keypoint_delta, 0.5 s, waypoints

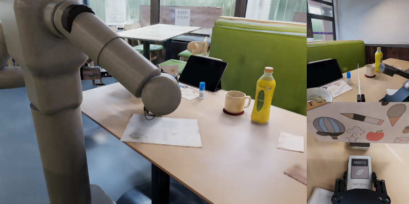R 8 492 1041, -8 70 71, 99 -1 11, 58. L -93 344 1114, 99 0 11, 11 0 -99, 2. Camera 511, 0 40 92, 100 0 0

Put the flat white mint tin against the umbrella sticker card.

R499500501514499501485500498 L500505491500501505501502496
